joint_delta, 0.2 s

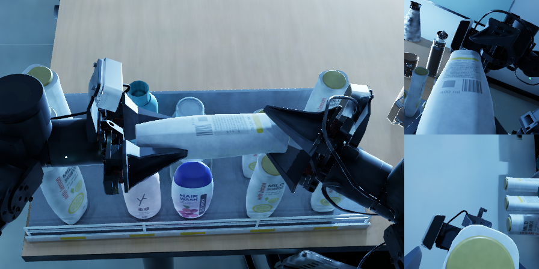R joints 11 68 51 21 -45 91, 336 -108 345, 55 84 2, 3 0 -100, 62. L joints -23 89 72 13 63 -12, 326 8 338, 10 -100 -2, -94 -10 32, 51. Camera 5 1 872, 52 -4 -85, -1 -100 4

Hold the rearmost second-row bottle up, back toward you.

R499508479510494498518 L499497503499499683460
